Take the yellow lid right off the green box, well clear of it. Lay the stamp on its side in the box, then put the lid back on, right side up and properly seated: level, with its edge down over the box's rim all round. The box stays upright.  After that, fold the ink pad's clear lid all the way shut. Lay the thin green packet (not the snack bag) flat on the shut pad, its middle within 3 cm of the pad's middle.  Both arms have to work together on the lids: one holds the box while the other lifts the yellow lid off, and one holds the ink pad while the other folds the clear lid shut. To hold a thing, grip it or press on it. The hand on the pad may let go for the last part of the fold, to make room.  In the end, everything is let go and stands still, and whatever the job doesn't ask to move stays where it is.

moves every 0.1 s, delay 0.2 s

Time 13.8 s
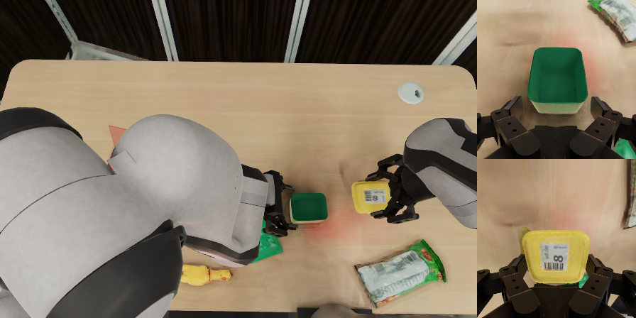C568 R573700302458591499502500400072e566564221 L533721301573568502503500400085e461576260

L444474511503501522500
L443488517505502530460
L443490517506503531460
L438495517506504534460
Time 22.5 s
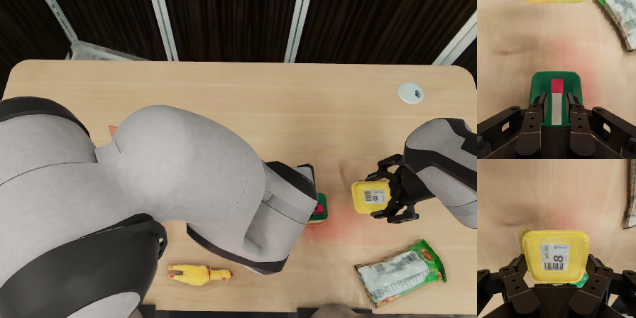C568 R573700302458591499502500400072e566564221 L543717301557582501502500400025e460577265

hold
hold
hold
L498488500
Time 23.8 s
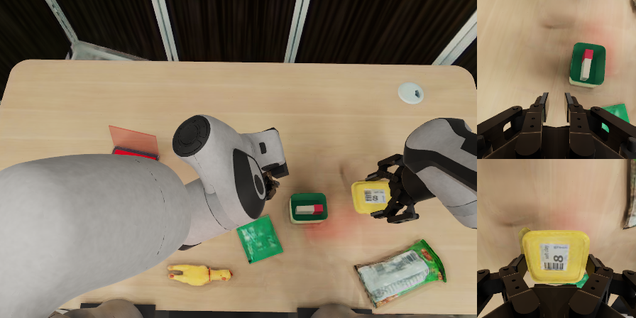C568 R573700302458591499502500400072e566564221 L516698314543590510520501402016e444565243

L434497531495487513500
L435501531494488513500
R493502500 L435504531493488512500
R486504500 L437507532493487511499
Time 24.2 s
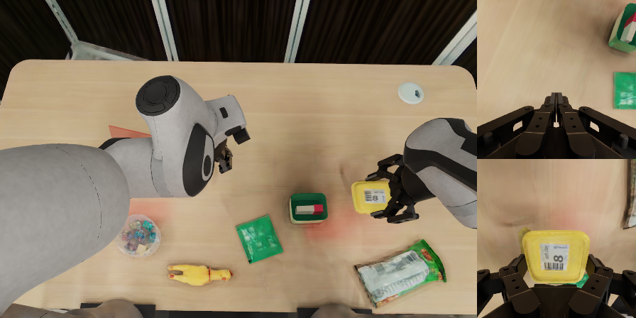C568 R573700302458591499502500400072e566564221 L489694327525596511538501408001e438563238

R472508500 L437511532492487511499
R465510500 L437514532491488511499
R456512499 L437515532490488510499
R452513500 L438515532491487509499
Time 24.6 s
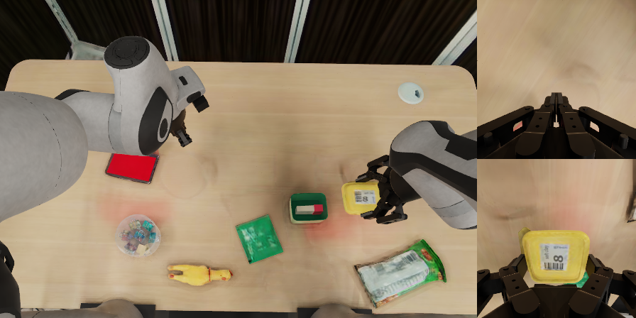C568 R566702302458591498503499400072e566563222 L463698341508600504555499417001e435565248

R454512500 L441516530491488509499
R460511500 L445516528490489508499
R473508500 L458513522492491506499
R481506500 L467510518494493504499
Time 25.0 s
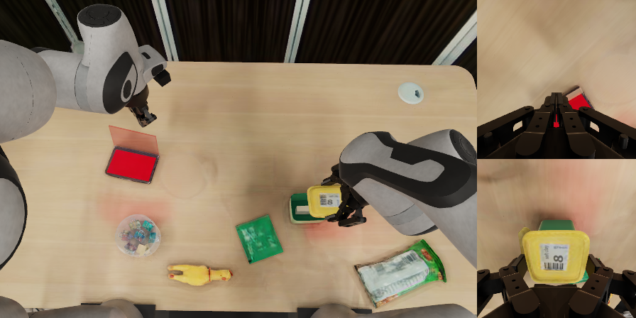C568 R548707301458591499503500400072e565563224 L437704353497600491570496428001e429570264

R492503500 L485504506497497503499
R498502500 L496500501
L501499498
L500499497
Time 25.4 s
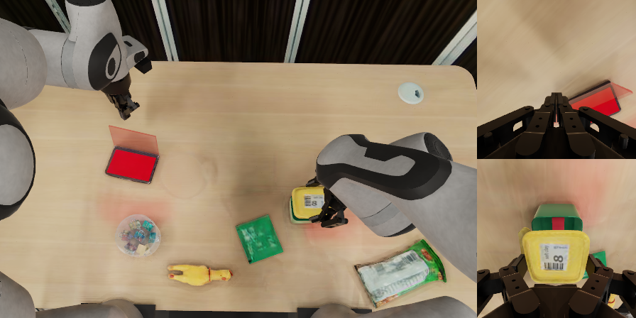C568 R541709301458591499502500400072e564563228 L426708359493598484575494434001e426575274

L498499498
L498499498
hold
hold
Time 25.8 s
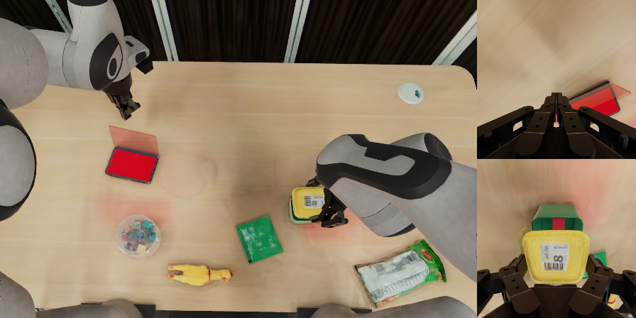C568 R541709301458591499502500400072e564563228 L426708359493598484575494434001e426575274

hold
hold
hold
hold
hold
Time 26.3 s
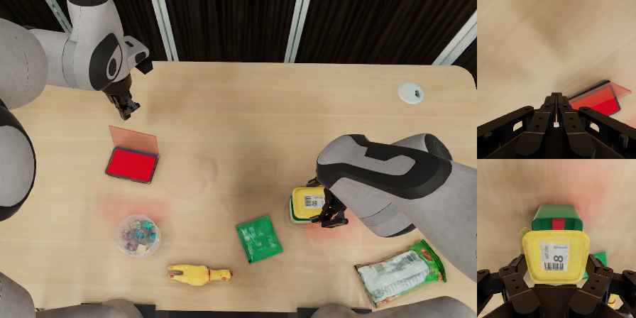C568 R541709301458591499502500400072e564563229 L426708359493598484575495434001e426575274

R501509499504500504490
R502519498507501508490
R503520497505501506490
R500513501
R495501506
R495501503
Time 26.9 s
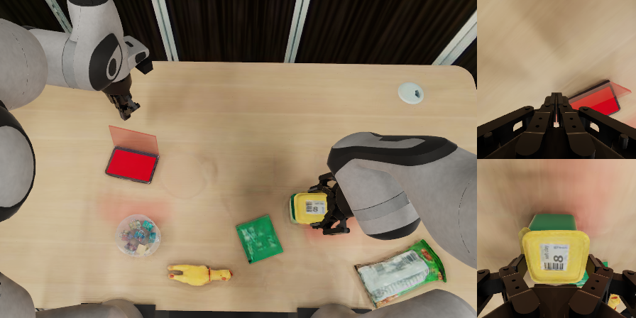C568 R542716300452587505501506400072e563563237 L426708359493598484575495434001e426575274

R497502502499500499490
R495501504
R496502504497500497490
R497503502496500496490
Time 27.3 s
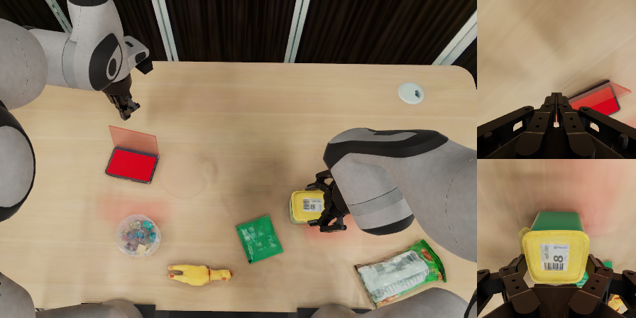C568 R541716301452588505501506400072e561563239 L426708359493598484575495434001e426575274

R498503501495500495490
R497503501496500496490
R498502501498499498490
R499502501
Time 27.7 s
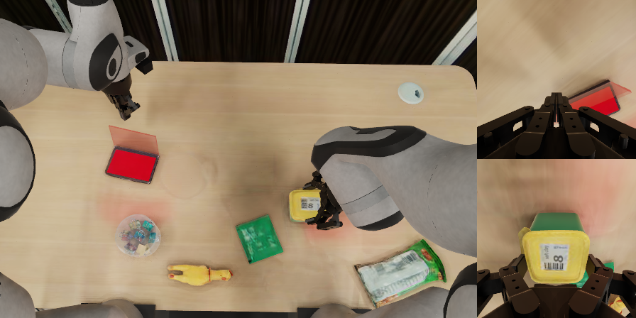C568 R540717302457590500501501400072e558564242 L426708359493598484575495434001e426575274

hold
hold
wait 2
R500501500500500500514
R500500500500500500513
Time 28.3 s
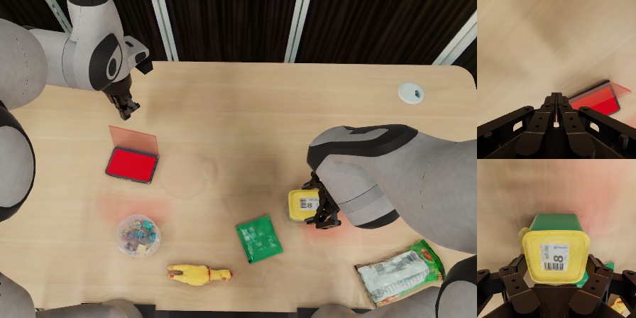C568 R540718302458591499502500400072e557564243 L426708359493598484575495434001e426575274

R500500500500500500513
R499500500499500500506
R499487500
R499475500
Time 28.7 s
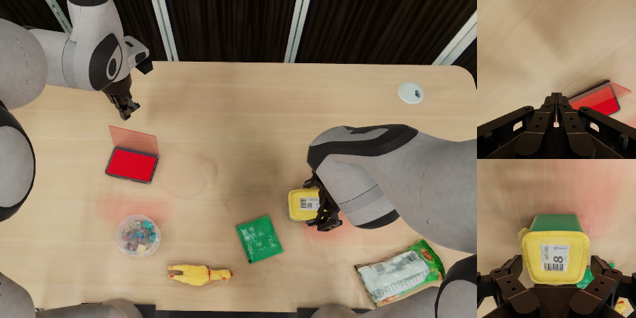C568 R540718302458591499502500400085e558564241 L426708359493598484575495434001e426575274

R489468502501497498500
R481474501501493495500
R460492505500486487500
R446502511501481483500
